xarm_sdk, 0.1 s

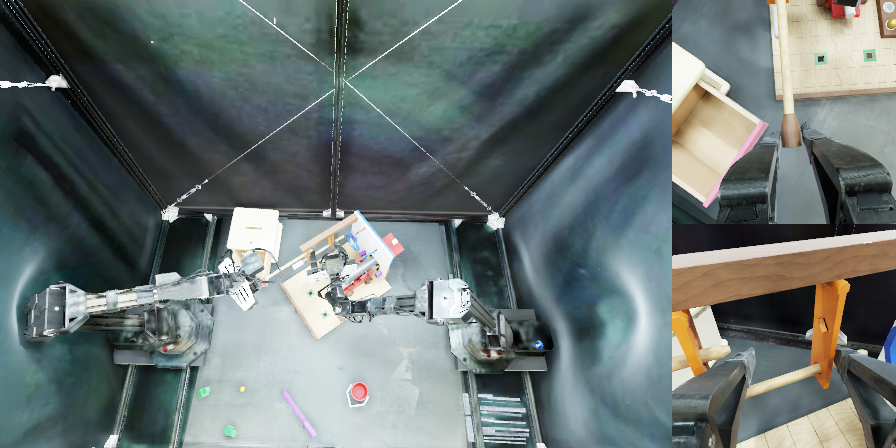R 256 26 145, 95 27 -14, 27 -96 -1, 61. L 125 214 172, 33 -48 -81, -82 -58 1, 14. Camera -209 9 1248, 44 -1 -90, 2 -100 2
right.set_servo_cartesian([255.9, 26.2, 144.9, -177.9, -81.9, 13.5])
right.set_gripper_position(832)
left.set_servo_cartesian([124.7, 213.5, 171.9, 179.5, -36.1, -54.5])
left.set_gripper_position(195)

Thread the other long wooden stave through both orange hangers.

right.set_servo_cartesian([255.9, 26.3, 144.8, -178.5, -81.9, 14.2])
right.set_gripper_position(846)
left.set_gripper_position(0)
